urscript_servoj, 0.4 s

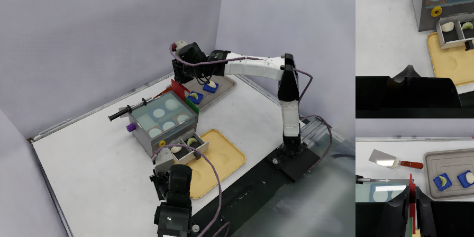R joints 36 112 107 -32 31 21, 475 -62 255, 86 -2 -52, -2 -100 0, 12. L joints -46 17 30 -47 -29 -18, 166 241 166, 85 -18 -49, -20 -98 0, 0. Camera -154 415 903, 52 -39 -76, -61 -80 0
servoj([0.6306, 1.9569, 1.8631, -0.5554, 0.5342, 0.3604]) # right
rq_move(221) # right
servoj([-0.8035, 0.2931, 0.5164, -0.8229, -0.5015, -0.3215]) # left
rq_move(255) # left

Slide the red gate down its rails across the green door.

servoj([0.6448, 1.9053, 1.7242, -0.4020, 0.5720, 0.3296]) # right
rq_move(255) # right
